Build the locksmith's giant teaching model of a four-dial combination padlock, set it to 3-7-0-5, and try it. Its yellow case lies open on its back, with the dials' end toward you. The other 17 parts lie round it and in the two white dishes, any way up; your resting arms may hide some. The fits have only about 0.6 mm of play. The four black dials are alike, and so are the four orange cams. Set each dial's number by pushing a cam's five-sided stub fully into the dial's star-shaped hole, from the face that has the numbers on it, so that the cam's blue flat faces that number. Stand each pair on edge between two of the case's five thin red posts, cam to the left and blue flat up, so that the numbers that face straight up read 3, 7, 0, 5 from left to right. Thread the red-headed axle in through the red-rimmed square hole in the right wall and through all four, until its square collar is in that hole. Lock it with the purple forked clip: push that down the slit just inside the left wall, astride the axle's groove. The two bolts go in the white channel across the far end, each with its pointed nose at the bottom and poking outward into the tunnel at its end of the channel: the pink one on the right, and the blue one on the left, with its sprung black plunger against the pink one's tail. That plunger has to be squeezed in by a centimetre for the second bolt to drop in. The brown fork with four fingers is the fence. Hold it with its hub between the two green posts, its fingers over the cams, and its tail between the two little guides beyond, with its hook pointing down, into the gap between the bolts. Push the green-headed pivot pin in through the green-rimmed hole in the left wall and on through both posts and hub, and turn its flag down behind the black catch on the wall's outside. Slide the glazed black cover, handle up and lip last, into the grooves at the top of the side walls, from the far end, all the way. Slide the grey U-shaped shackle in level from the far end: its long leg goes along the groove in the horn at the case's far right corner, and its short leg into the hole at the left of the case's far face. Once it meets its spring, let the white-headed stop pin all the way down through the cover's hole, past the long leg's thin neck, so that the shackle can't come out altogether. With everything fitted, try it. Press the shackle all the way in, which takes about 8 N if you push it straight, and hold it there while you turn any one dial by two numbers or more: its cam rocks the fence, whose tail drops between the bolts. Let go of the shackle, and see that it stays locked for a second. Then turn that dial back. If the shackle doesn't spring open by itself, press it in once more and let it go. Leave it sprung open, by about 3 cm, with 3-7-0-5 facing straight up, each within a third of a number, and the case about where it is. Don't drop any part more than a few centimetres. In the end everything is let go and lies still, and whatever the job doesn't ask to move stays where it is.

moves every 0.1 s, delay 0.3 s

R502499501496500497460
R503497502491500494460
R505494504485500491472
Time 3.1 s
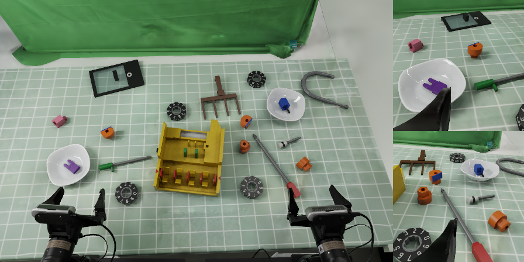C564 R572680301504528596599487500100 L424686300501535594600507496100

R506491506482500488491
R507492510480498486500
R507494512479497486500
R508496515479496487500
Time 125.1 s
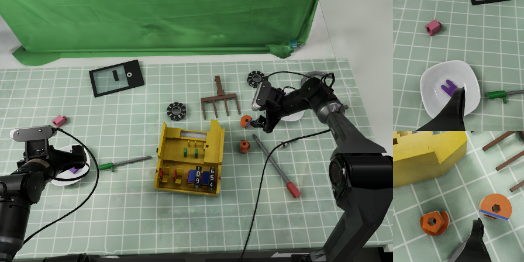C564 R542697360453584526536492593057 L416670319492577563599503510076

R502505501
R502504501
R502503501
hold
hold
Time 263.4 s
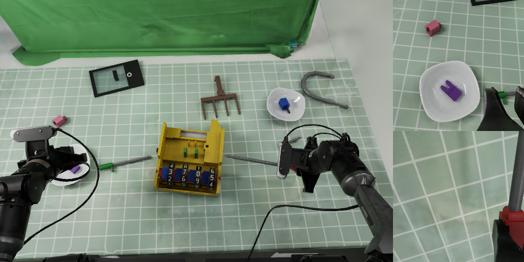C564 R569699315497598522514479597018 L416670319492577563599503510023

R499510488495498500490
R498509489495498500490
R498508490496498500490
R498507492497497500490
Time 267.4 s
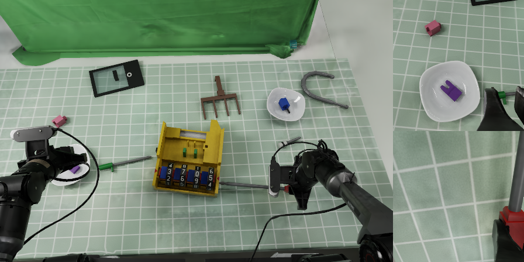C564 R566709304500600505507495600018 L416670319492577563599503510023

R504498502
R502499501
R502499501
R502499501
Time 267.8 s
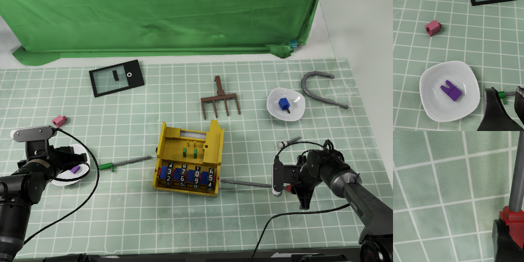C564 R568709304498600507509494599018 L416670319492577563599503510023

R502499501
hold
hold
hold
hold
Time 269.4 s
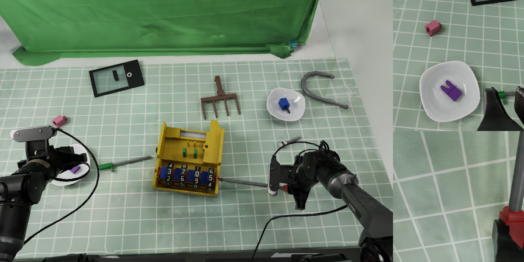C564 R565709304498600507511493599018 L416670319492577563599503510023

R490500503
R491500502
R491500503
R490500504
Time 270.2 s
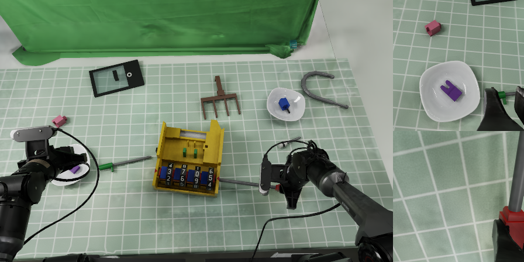C564 R559709305499600506511494599018 L416670319492577563599503510023

R490500504
R490500504
R489499504
R489499504
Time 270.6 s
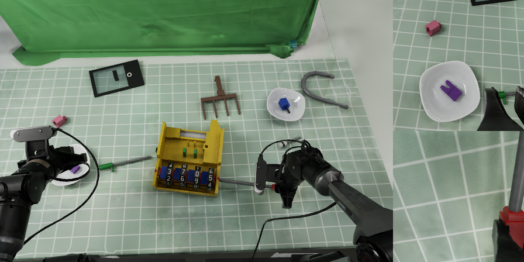C564 R556709305499600506511494599018 L416670319492577563599503510023

R489499503
R489500503
R489500504
R490499504
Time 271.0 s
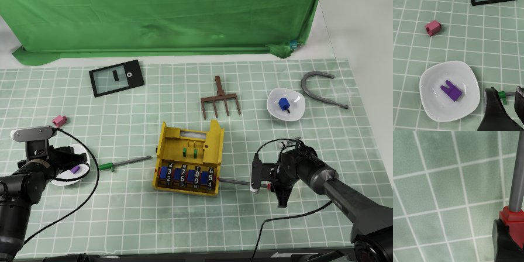C564 R553709306499600506511494599018 L416670319492577563599503510023

R489499504
R489499503
R489500504
R489500504500499500490
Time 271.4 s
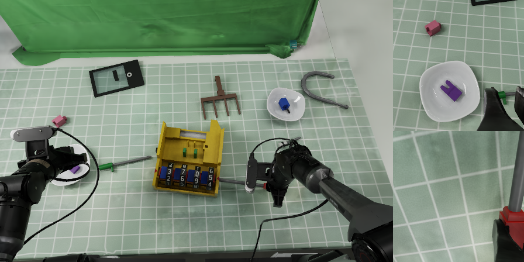C564 R550709306499600506511494599018 L416670319492577563599503510023

R488500504
R488500504
R487500503
R487500504
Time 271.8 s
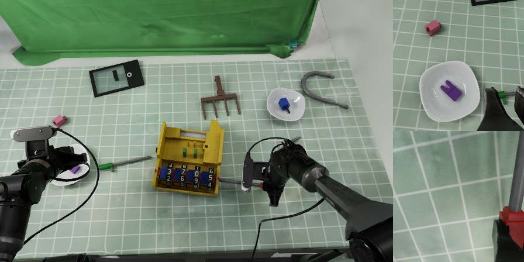C564 R548709306499600506511494599018 L416670319492577563599503510023

R487500504
R487500504
R487499503
R487499503
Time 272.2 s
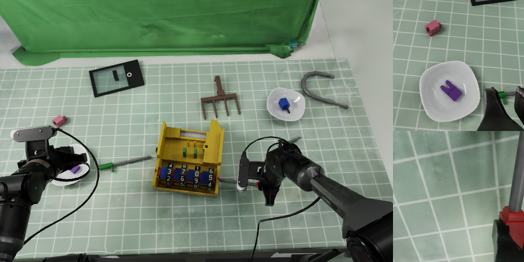C564 R545709307499600506511494599018 L416670319492577563599503510023

R487499503
R487499504
R487500504
R487500504
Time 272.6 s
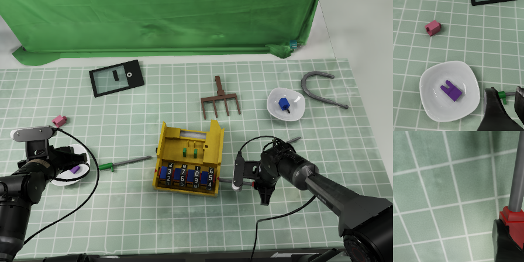C564 R542709307499600506511494599018 L416670319492577563599503510023

R487499504
R487499503
R487500503
R485501503
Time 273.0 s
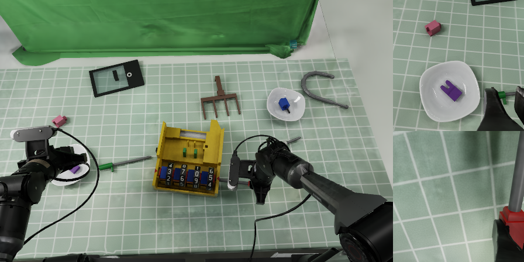C564 R540709308499600506511494599018 L416670319492577563599503510023

R485500503
R485500503
R485500503
R483501504
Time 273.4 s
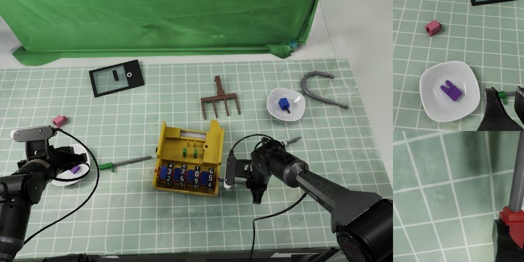C564 R538709308500600506511494599018 L416670319492577563599503510023

R480501504
R478500504
R480500504
R482500504
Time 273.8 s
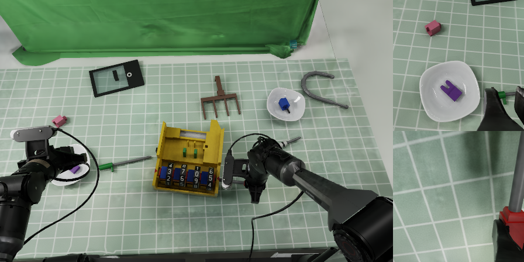C564 R536709308502600505511495599018 L416670319492577563599503510023

R482499504
R483499503
R483499503
R483499503
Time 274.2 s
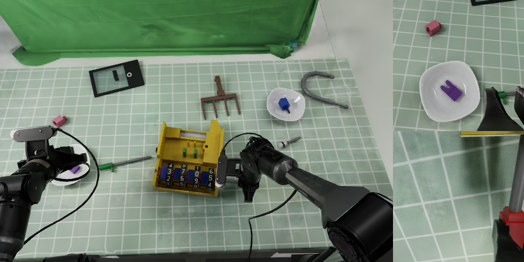C564 R532709309501600506510494599018 L416670319492577563599503510023

R483499503
R483499503
R482499504
R482499504
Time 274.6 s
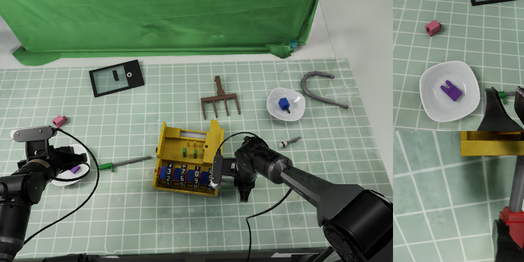C564 R530709309501600505510495599018 L416670319492577563599503510023

R481499504
R481499503
R482499503
R482499504
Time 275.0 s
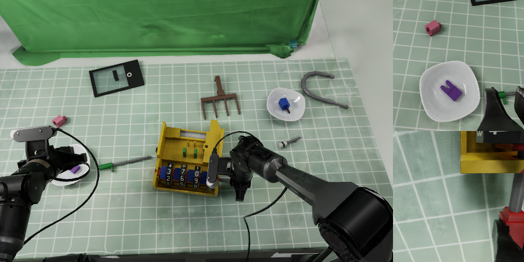C564 R527709310502600505510495599018 L416670319492577563599503510023

R482499504501500503490
R481499504
R481499504
R479499504
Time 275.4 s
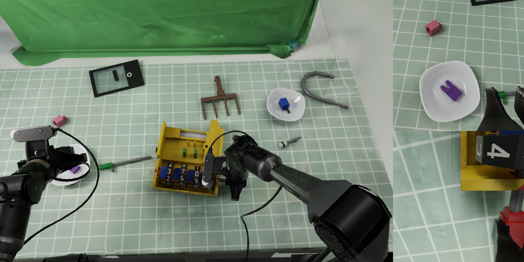C564 R524709310502600505510495599018 L416670319492577563599503510023

R479499504
R479499504
R480499504
R483499504
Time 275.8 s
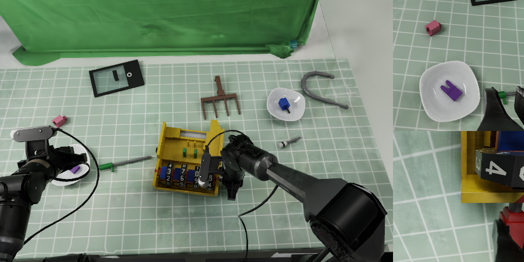C564 R521709310502600505510495599018 L416670319492577563599503510023

R485499504
R487499503
R488499503
R488499503
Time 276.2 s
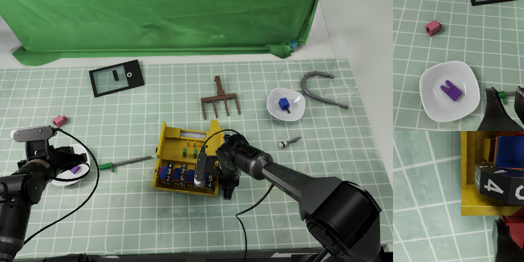C564 R520709311502600505510495599018 L416670319492577563599503510023

R488499503
R489499503
R492499503
R493499503
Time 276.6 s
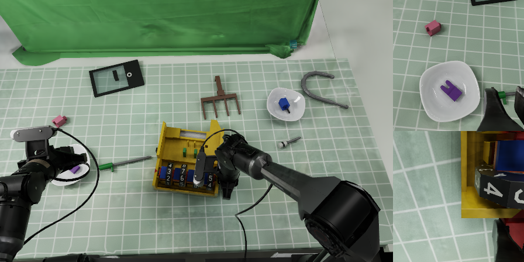C564 R518709311501600505510495599018 L416670319492577563599503510023

R496500502
R497500502
R497500502
R496500503
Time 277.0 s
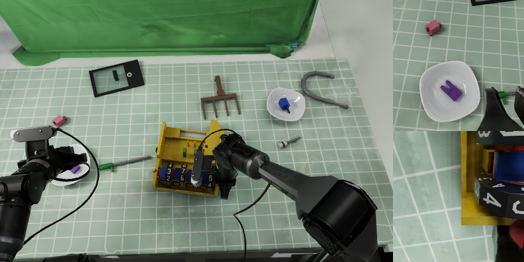C564 R517709311501600505510495599018 L416670319492577563599503510023

R495500503
R495500503
R495500503
R495500503
R495500503
R495500503
R495500503
R495500503
R495500503
R498500503
R501500502501500500490
R503501501
R506501501500500499490
R505501501500500499515
R505501501500500499515
R505501500500501499512
R507501498
R507501497
R507501498
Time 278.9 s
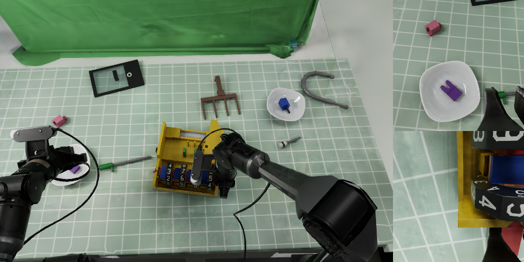C564 R517709312500600506511494599031 L416670319492577563599503510023

R507501498
R506493498
R505485497
R504471497
R503461498
R504470498
R505483497
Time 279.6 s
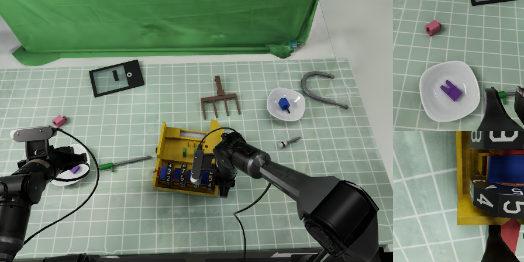C564 R517706312500600506511494599031 L416670319492577563599503510023

R506494496498500497500
R505497497
R505497498
R504498498
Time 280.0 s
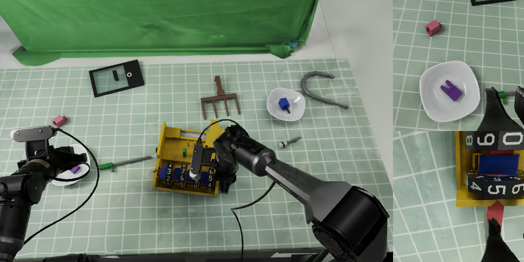C564 R516698312500600506511494599031 L416670319492577563599503510023

R504498498
R503499499
hold
hold
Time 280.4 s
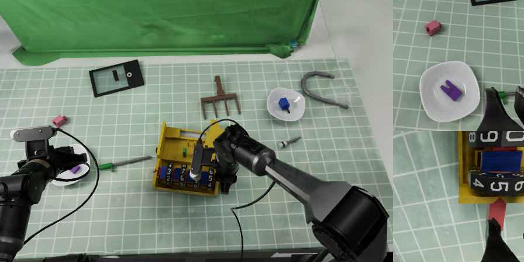C564 R517698312501600505511495599031 L416670319492577563599503510023

hold
R506497502503504502500 L498506501498497499513
R511494503505508503500 L495511502496493498513
R520491504507514505500 L491519503494487497506
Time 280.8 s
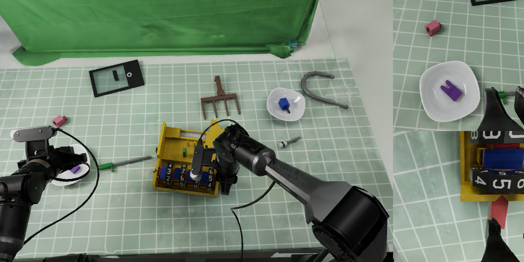C564 R517698311501600504511495599031 L416670319492577563599503510023

R526491505508518506500 L489525504493483496500
R530490505509520507500 L489528505492481495500
R531490506509521507500 L488528505492480495500
R531490506510521507500 L488528505492480495500
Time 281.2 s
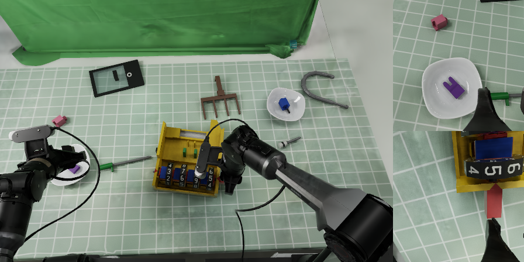C564 R522694312498599511523490597031 L413674319486580558598501522035

R530490506510521507500 L488528505492480495500
R530489506510521507500 L487527505492480496500
R530489506510521507500 L487526505492480496500
R531489506509521507500 L487525506493480496500
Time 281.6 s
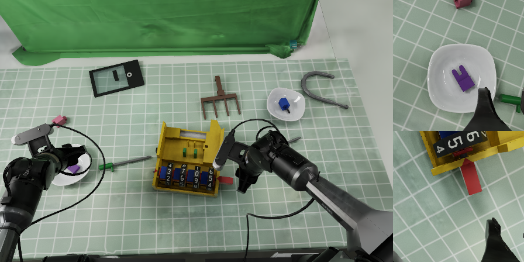C564 R532689314494597522546483587031 L409684320479587545590499544035

R531489506509521507500 L487524506493479495500
R531489506510521507500 L486524505493479495500
R531489505510521507500 L486524505492479496500
R531489505510521507500 L487521503493482496500
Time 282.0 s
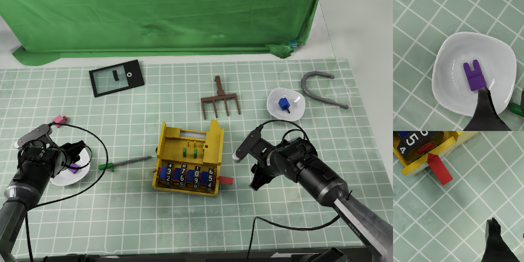C564 R541684316494594533564479574031 L407692321475591534580499560035

R531489506510520507500 L489518502493484497500
R531488506510520507500 L492510501496490498500
R531488506510520507500 L496505500497494499500
R530488505510521508500 L498501499498497500500
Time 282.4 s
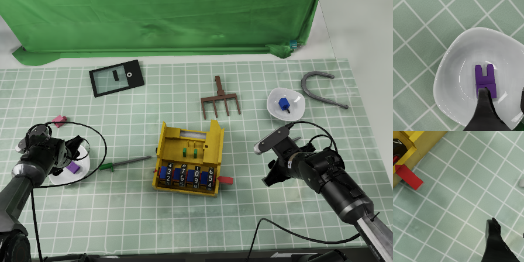C564 R552679318496589545583477551031 L403700323474594521564501577035

R530489505510521508500
R529489505510521508500
R528489505509520508500
R519493504507514506500
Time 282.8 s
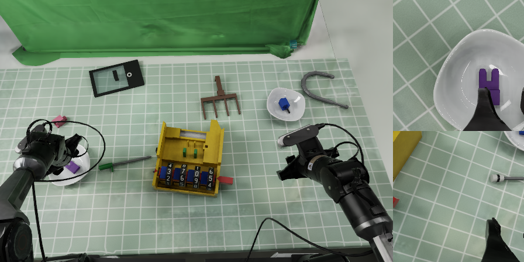C564 R564673320502583555593478529031 L403701323474595518560501580035

R516494504506512506500
R514495503506511505500
R514495503506511505500
R512496503505509504500
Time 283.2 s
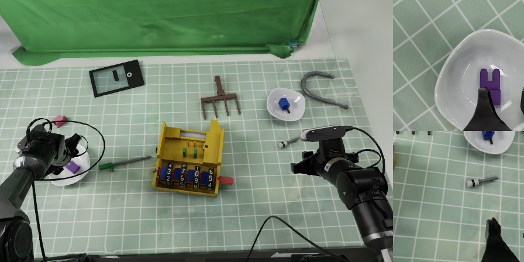C564 R572669321508579561598482510031 L402701323474595517559502580035

R508498503503506503500
R507499503503505503500
R507499503503506503500
R508497503504506503500
